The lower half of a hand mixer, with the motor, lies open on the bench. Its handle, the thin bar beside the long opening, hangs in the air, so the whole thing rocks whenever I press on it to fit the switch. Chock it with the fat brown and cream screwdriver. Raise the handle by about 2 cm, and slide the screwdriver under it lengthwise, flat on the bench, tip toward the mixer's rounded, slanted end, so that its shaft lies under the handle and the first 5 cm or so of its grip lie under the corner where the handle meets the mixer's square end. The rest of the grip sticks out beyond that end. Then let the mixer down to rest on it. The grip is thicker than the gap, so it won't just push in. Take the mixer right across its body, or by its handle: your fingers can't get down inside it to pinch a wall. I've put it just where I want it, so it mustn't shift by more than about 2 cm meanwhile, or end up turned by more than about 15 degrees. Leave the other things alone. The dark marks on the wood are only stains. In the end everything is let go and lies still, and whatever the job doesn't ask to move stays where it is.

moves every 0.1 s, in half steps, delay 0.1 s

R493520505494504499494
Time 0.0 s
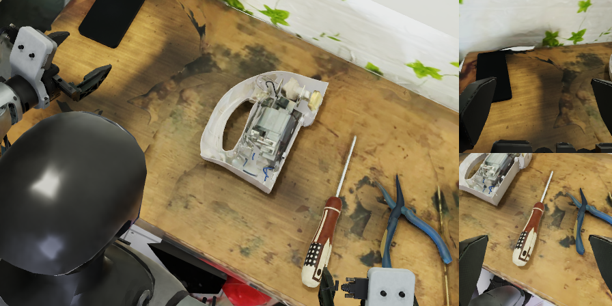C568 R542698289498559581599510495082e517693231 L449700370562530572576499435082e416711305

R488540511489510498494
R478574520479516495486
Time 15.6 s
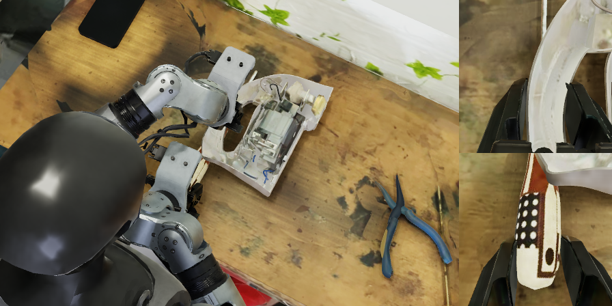C568 R485737332528577557590499457030e501710271 L501734361522591534588497452027e452695328

hold
hold
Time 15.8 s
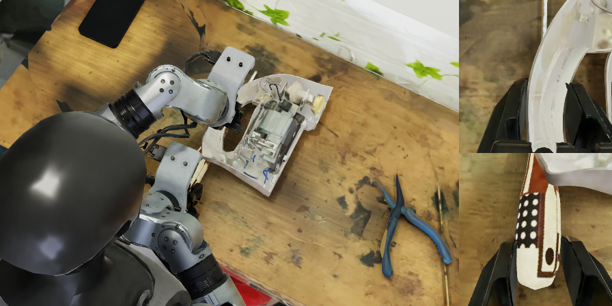C568 R485737332528577557590499457030e501710271 L501734361522591534588497452027e452695328

hold
L497504499
L499506498
R500502500497500499518 L497506499501500502516
R500502500497500499518 L498506501501500502517
R500500500500500500516 L497504499501500502514
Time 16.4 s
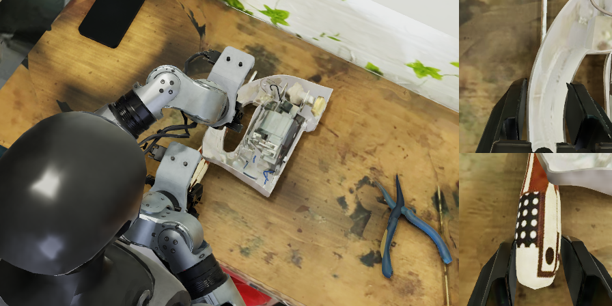C568 R485738331528578555590498457045e501710271 L501734361523591534588495453041e452696328

R498496504 L493508497
R498494504 L493508497
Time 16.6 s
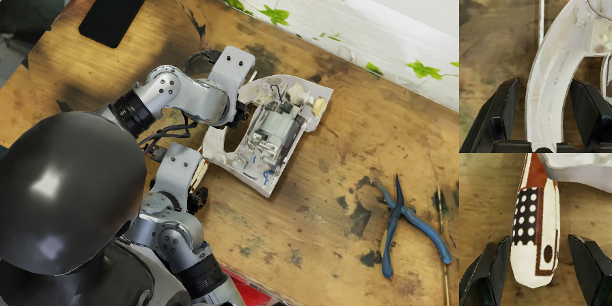C568 R485738331528578555590498457047e501710271 L502733361524591535588495453042e452696328

R498494504 L491508497500502507500
R499496503 L493508497
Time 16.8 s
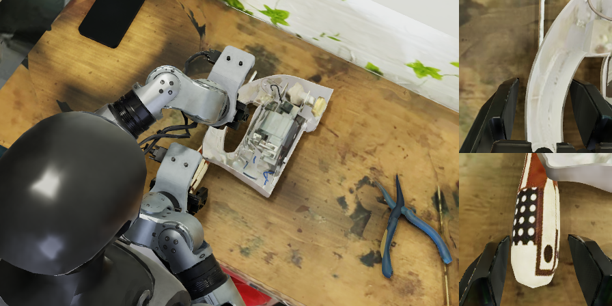C568 R485738331528578556590498457047e501710271 L501734361523591535588495453042e452696328

L495506496
hold
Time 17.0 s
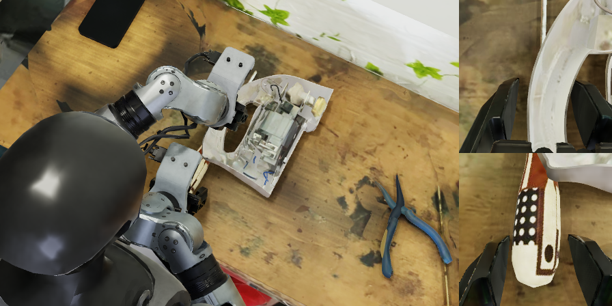C568 R485738331528578556590499457047e501710271 L501735361522591534588497452042e452696328

hold
hold
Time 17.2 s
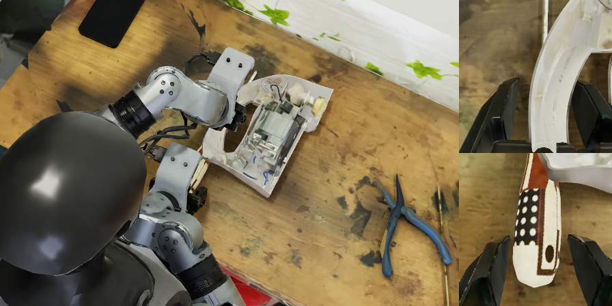C568 R485738331528578556590499457047e501710271 L500735361521591535588497452042e452696328

R502480503502498506500 L502476499
R503462505505494511500 L502452499
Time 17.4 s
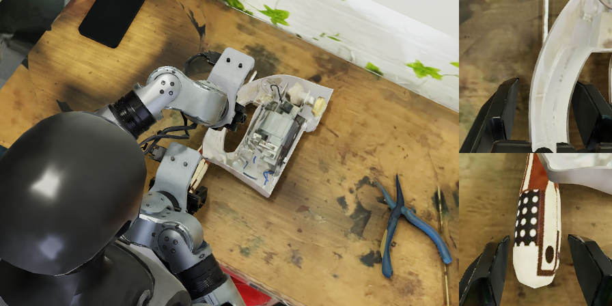C568 R485737332528577557590499457047e502710272 L500734361520591535588499452042e452695329

R503442505505488518500e494500502 L489420505503500493500
R503434505508486522500e493500505 L475406510506502488500
